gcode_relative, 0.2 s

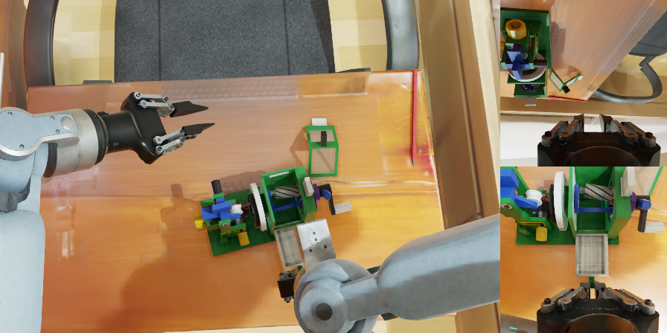R 274 -89 25, 26 5 -96, 19 -98 0, 8. L 471 42 191, 33 -76 -57, 94 33 10, 24. Camera 102 -2 1099, 31 -2 -95, -5 -100 0

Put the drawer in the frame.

T1 G91 G1 X4.6 Y1.4 Z0.0 A0.0 B0.0 C0.0 S0.0
T2 G91 G1 X0.0 Y0.0 Z0.0 A0.0 B0.0 C0.0 S24.1
